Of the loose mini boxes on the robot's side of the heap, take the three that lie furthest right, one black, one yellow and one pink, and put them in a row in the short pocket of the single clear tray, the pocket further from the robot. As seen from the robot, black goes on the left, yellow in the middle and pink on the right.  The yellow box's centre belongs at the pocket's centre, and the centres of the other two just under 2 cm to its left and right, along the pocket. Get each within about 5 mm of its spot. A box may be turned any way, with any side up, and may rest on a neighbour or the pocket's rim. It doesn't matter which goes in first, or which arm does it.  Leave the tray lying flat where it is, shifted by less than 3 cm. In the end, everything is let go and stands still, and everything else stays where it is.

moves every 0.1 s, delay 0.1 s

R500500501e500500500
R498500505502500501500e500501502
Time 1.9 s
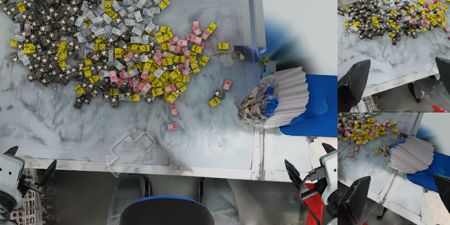C580 R568720271466558574592505538082e554704206 L429722271527558577594501467082e447708205

R496500510503500502500e501502504
R494499516505499503500e501503506
R491499521507499504500e502503508
R489498525508499506500e502504509
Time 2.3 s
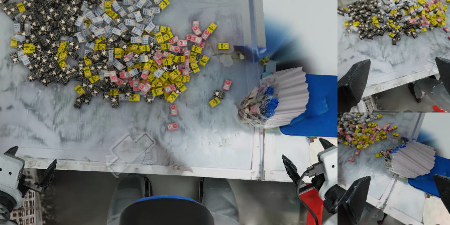C580 R566720274465555575592506539082e554705207 L429722271527558577594501467082e447708205

R486497530509499507500e502504511
R483496534510500509500e502505514
R481496537511500510500e501505515
R478495538511501511500e501505516
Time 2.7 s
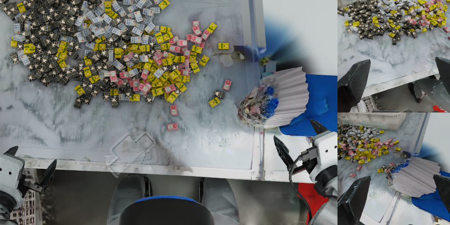C580 R561719285460542581591510539082e554706212 L429722271527558577594501467082e447708205

R475494540510501513500e501505518
R473492541509502514500e502505520
R471493541507502515500e502504522
R469494540505503516500e501504522
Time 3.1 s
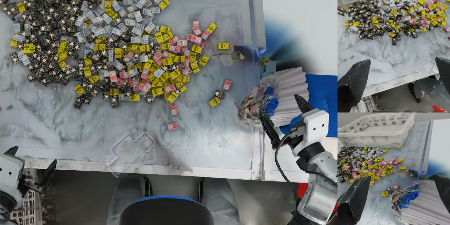C580 R553717299458527587590520538082e554708218 L429722271527558577594501467082e447708205

R467495540503503517500e500503524
R465497538501504517500e500502525
R464500536498504516500e500501525
R463504533494504515500e499500525
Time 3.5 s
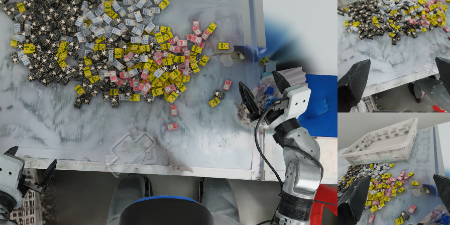C580 R544716311458518589588534534082e554709225 L429722271527558577594501467082e447708205

R462508530491504515500e498499526
R461513525488505513500e498498526
R462517521485505510500e498497525
R463521516483504507500e497496526
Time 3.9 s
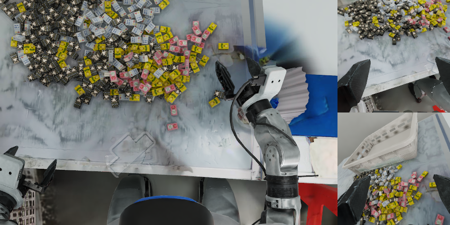C580 R530720322462523590582552521082e553709235 L429722271527558577594501467082e447708205

R464525511481504505500e496495525
R467529506479505502500e496494524
R471531501478505499500e496493524
R476533496478505496500e496493523
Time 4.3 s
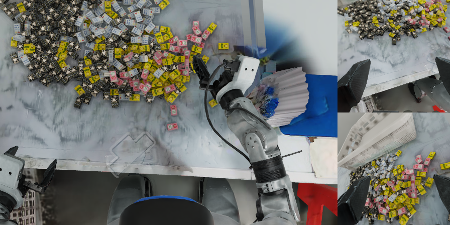C580 R520728325466540585581558505082e552708242 L429722271527558577594501467082e447708205

R482533492477505493500e496492522
R488531489478505491500e495491522
R493529486478505488500e495491520
R499527484479505487500e495491519
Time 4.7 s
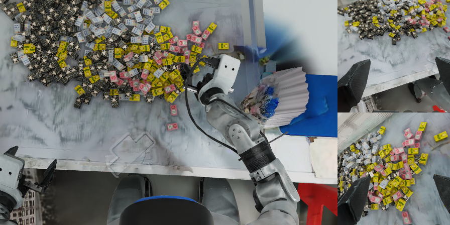C580 R514742322478567571586547482082e551705250 L429722271527558577594501467082e447708205

R504523484481505485500e495491518
R509519483482505485500e496491516
R513514485484506484500e496491515
R514511486486506485500e496491514
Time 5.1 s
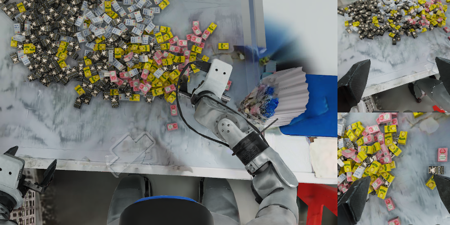C580 R517751315497585553591524467082e549702256 L429722271527558577594501467082e447708205

R514507488488505485500e496491513
R514504490490504487500e497492511
R514501492492504488500e497493510
R512498495494503490500e498494508
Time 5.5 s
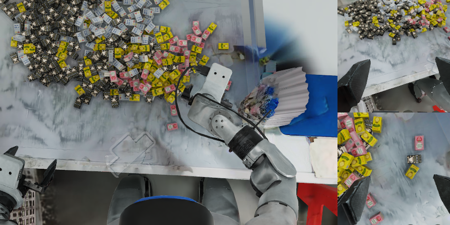C580 R523755309515591539591503459082e548700259 L429722271527558577594501467082e447708205

R509496499496502493500e498495507
R505495502499501495500e498496505
R502495505e499497504
R500494506
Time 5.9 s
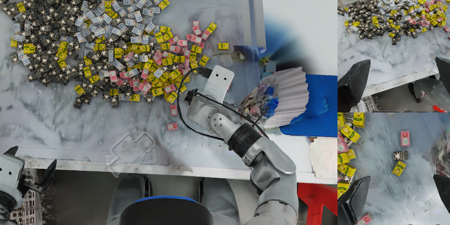C580 R526756307524591533590492457082e548699260 L429722271527558577594501467082e447708205

R499493508
R498493508
R498493508
R498493508
R498493508
R498493508
R498493508
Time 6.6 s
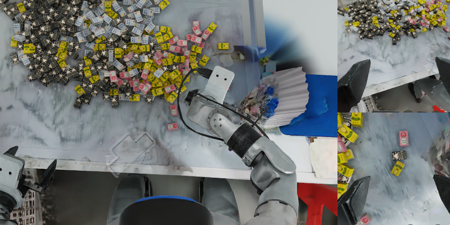C580 R526756307524591533590492457082e548699260 L429722271527558577594501467082e447708205

R498495505
R499497503
R499498502
R499498502
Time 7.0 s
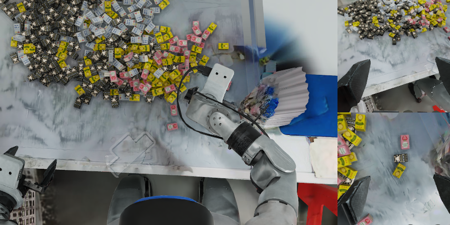C580 R526755308524591534590492457082e547699261 L429722271527558577594501467082e447708205

R499498502
R499498502
R499498502
R499499502
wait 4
R501502501501501500465
R502503501501501499465
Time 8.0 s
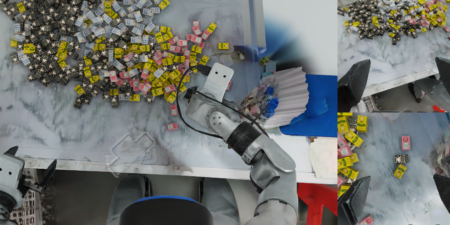C580 R526755308524591534590492457082e547699261 L429722271527558577594501467082e447708205

R504506503503502498478
R507510504505502497495
R509514505507503496500e491510492
R511517505507504496500e489510492
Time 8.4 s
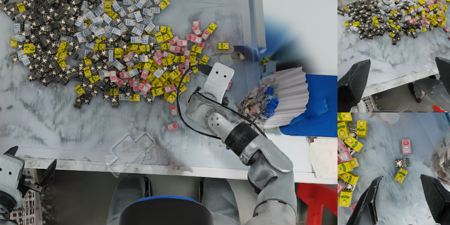C580 R527757310526589538589493454047e546699261 L429722271527558577594501467082e447708205

R511518506507504495500
R514516509508504494500
R512516506507503495500
R510514504506502496500
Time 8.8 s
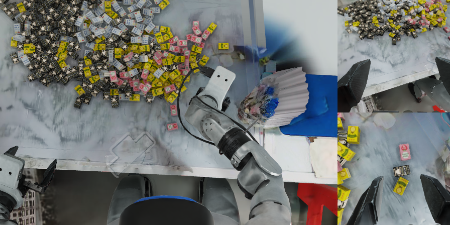C580 R529763312531584544586494450047e541702259 L429722271527558577594501467082e447708205

R507511503504501497500
R504510502502500497500
R503509501
R502509500
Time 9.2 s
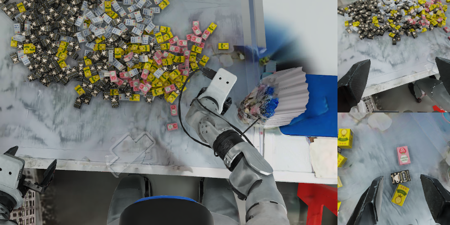C580 R531767313534582546585495447047e537702259 L429722271527558577594501467082e447708205

R503506499
R502504499
R502502500
hold
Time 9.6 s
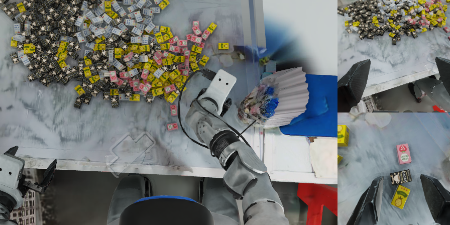C580 R531769313535582546585494447047e535702259 L429722271527558577594501467082e447708205

hold
hold
hold
R500500500500499499470
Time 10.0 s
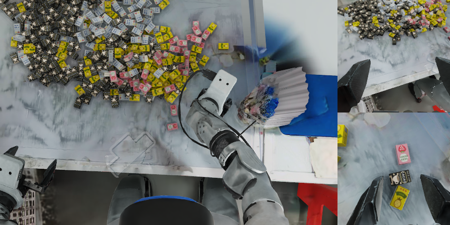C580 R532769313535582546585494447047e535702259 L429722271527558577594501467082e447708205

R500500500500499500470
R500500500500499500482
R499501499500499500493
R500501498499500500493
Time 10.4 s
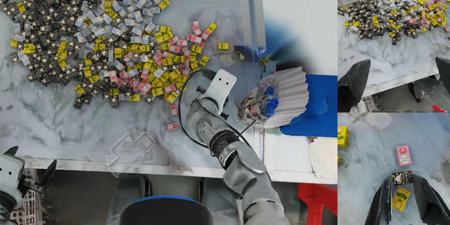C580 R532768314535581547585494448025e535702260 L429722271527558577594501467082e447708205

R500501498499500500493
R500501498
hold
R500499499
R501498498
R499492497500499500490
R496489495
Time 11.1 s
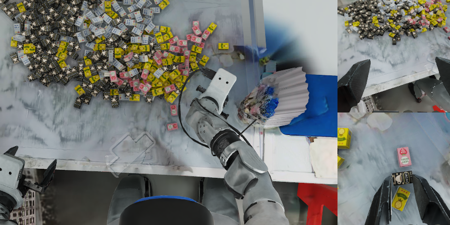C580 R532768314535581547585494448025e535702260 L429722271527558577594501467082e447708205

R485484493499490500490
R480483490498483499490
R471484486498471498490
R463487483498463498490
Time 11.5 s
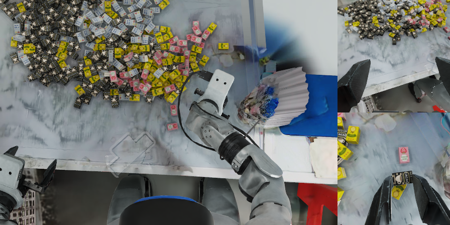C580 R529762312530581551591492459025e543703258 L429722271527558577594501467082e447708205

R459491481498457497490
R456494479498454496490
R456496478499453496490
R456497478500453496490
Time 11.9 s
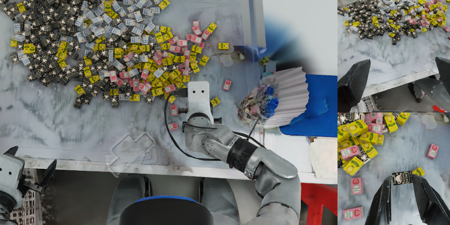C580 R516759305506581559599487508025e550701257 L429722271527558577594501467082e447708205

R458499477501453496490
R458500477502453496490
R458502475502454496490
R459503475502454496490
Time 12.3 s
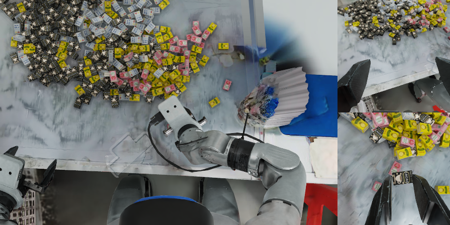C580 R501758298476579556578481560025e550697261 L429722271527558577594501467082e447708205

R460503475503454496490
R460502475503454497490
R462503476504455497490
R462503477504455499490
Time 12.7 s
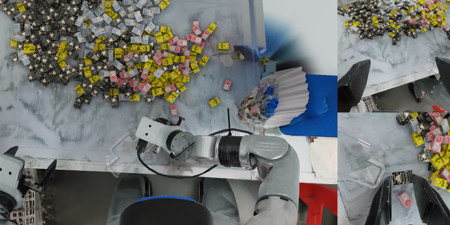C580 R487758289452579538532476592025e545694266 L429722271527558577594501467082e447708205

R464503479504455499490
R464503479504455500490
R467503482504460501490
R470503484504465502490
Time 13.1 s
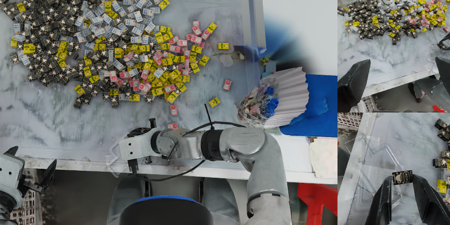C580 R474759280438578510478471593025e536691269 L429722271527558577594501467082e447708205

R481505492503476501490
R487506496502484501490
R496507501501494501490
R498507501
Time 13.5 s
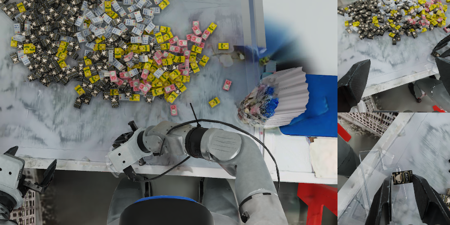C580 R467761276437578494451467581025e528693268 L429722271527558577594501467082e447708205

R499505501
R499503501
R500502501
hold
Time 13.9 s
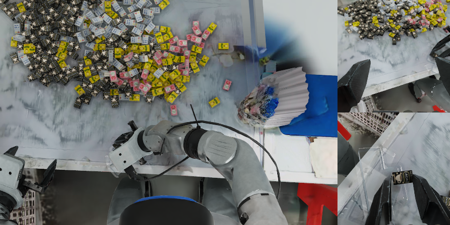C580 R467763276437578493450467580025e526694266 L429722271527558577594501467082e447708205

hold
hold
hold
hold
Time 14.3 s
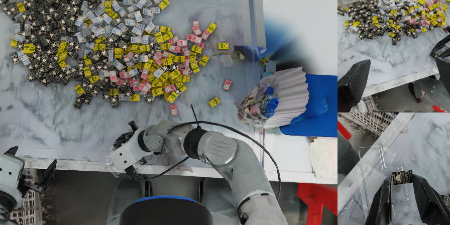C580 R467763276437578493451467580025e526695266 L429722271527558577594501467082e447708205

R498499501
hold
hold
hold
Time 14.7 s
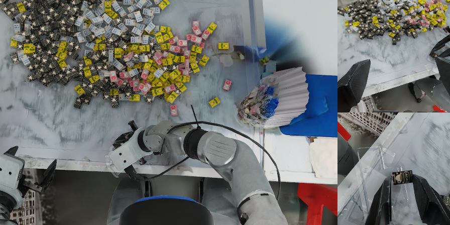C580 R467763276437577494451467581025e526695266 L429722271527558577594501467082e447708205

hold
R499499499
R500500498499499500490
R500500497500498500490
R500501496500497500490
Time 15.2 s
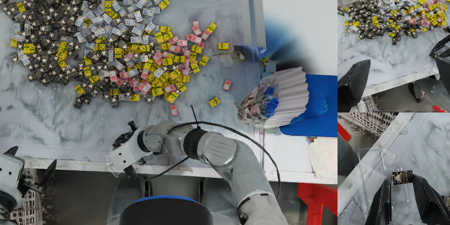C580 R467763276437577493451467581024e526695265 L429722271527558577594501467082e447708205

R501503496501496500490
R501504495501495500490
R502505496501496500490
R502506497501497500490
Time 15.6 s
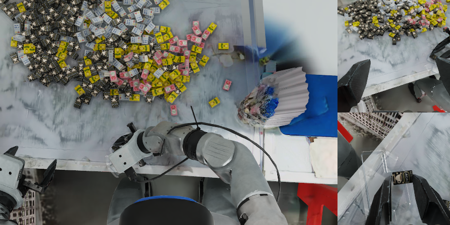C580 R466764275436576491449467580024e525696265 L429722271527558577594501467082e447708205

R502507499
R502507500
R502506500
R503506500
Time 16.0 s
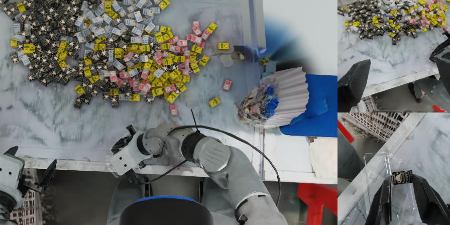C580 R466765274435576489448467579024e523697262 L429722271527558577594501467082e447708205

R502505500
R502504499
R503504500
R505504500
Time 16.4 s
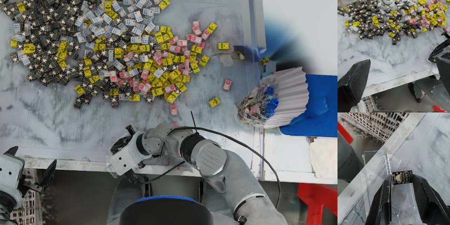C580 R465766273435575489448466579024e522698261 L429722271527558577594501467082e447708205

R504504500
R504504499
R505504500
R505504500
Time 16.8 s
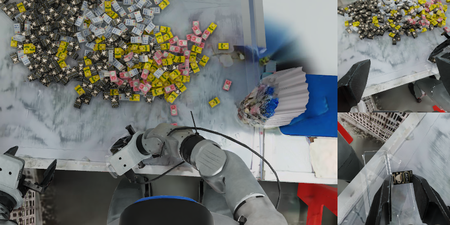C580 R465766273435575489448466579024e522698261 L429722271527558577594501467082e447708205

R506504501501499497490
R505504501501499497490
R505504500501499497490
R505504501
R505504501
R506504501
R505504501
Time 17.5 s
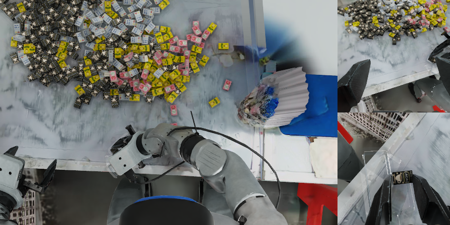C580 R465766274435575489448466579024e522698261 L429722271527558577594501467082e447708205

R505504501501499498504
R505503501501499498490
R505500500501499498493
R505499500501499498494
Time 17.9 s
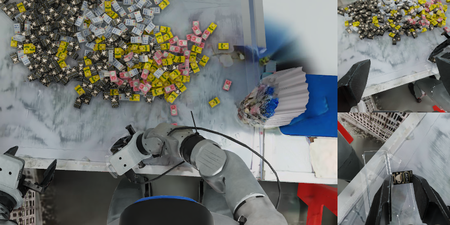C580 R466766274435575489448466579024e522698261 L429722271527558577594501467082e447708205

R504497499501499498493
R500495498
R501496498
R500497500
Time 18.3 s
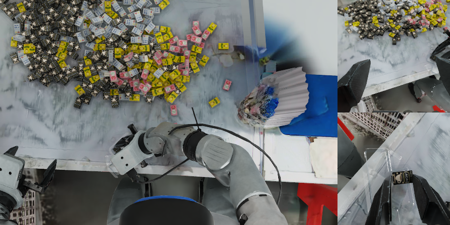C580 R467765274436576489447467578024e525696264 L429722271527558577594501467082e447708205

R500499500
R500499501
hold
hold
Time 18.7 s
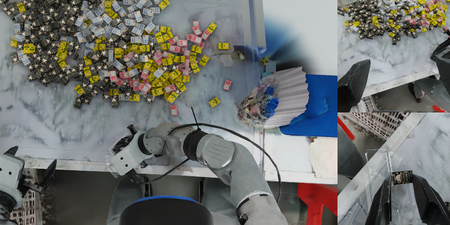C580 R467764274436576489447467578024e525696264 L429722271527558577594501467082e447708205

hold
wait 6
R501500501
R501501501500499500490
R501502502500498500490
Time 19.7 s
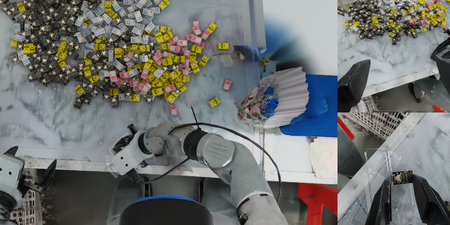C580 R467764274437577490447466578024e525696264 L429722271527558577594501467082e447708205

R501503502500498500504
R502505501
R503506500500499499490
R502506499
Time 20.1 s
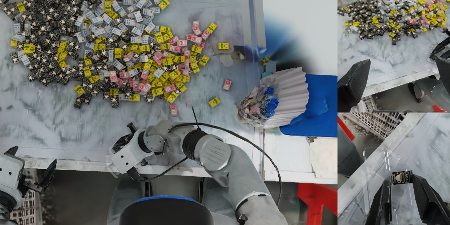C580 R467765275436576488446466577024e523697263 L429722271527558577594501467082e447708205

R502506499500498499504
R502506499
R503505500501499499490
R504504501
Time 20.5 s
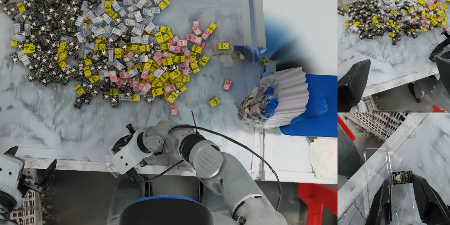C580 R467766274436576488445466577024e520698260 L429722271527558577594501467082e447708205

R502503498500499499504
R501503496
R500503496500499499490
R500503496
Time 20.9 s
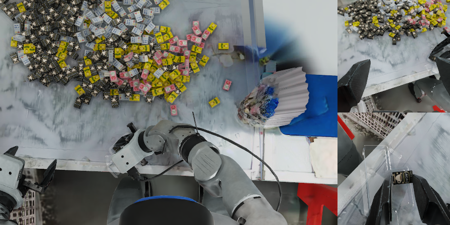C580 R467766275436576488445466577024e519699259 L429722271527558577594501467082e447708205

R500503495500499499504
R500503496
R501503496500499499490
R501502497
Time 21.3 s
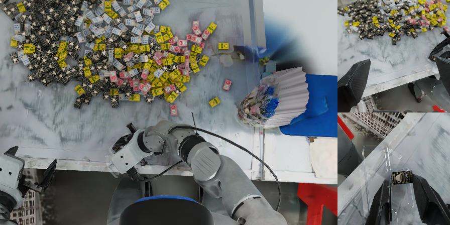C580 R467766275436576489446466577024e519699259 L429722271527558577594501467082e447708205

R501502496500499500504
R501502498
R502502498500499499490
R501502498
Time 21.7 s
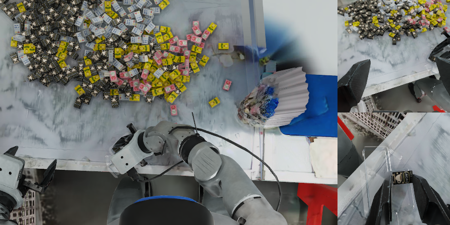C580 R467766274436576489446466577024e520699259 L429722271527558577594501467082e447708205

R501502497500499499504
R501502498
R502502498500499499490
R502503499
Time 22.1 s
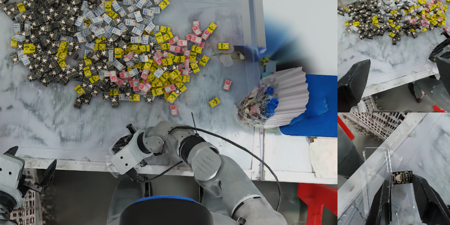C580 R466766274436576488446466577024e519699259 L429722271527558577594501467082e447708205

R501502498500499499504
R501502498
R502502498
R501502497500499499490
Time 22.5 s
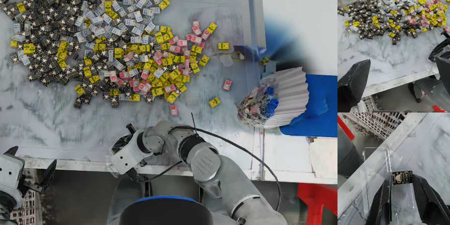C580 R466766274436576488445466577024e519699259 L429722271527558577594501467082e447708205

R501502496
R501502497500499499504
R501502498
R501502498
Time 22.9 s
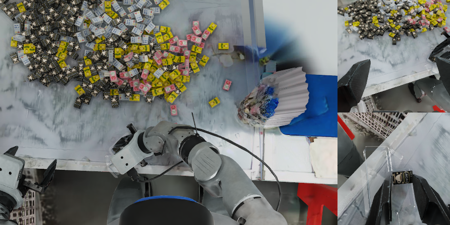C580 R467766274436576488446466577024e519699259 L429722271527558577594501467082e447708205

R501502499500499499490
R501502498
R501502498500499500504
R502502498
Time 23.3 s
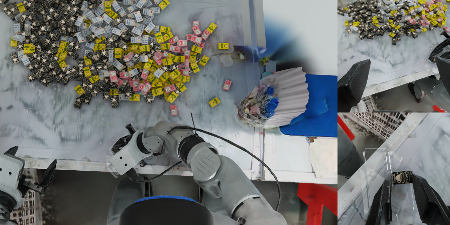C580 R466766274436576488445466577024e519699258 L429722271527558577594501467082e447708205

R501502497
R501502497500499499490
R501502497
R501502497500499499504
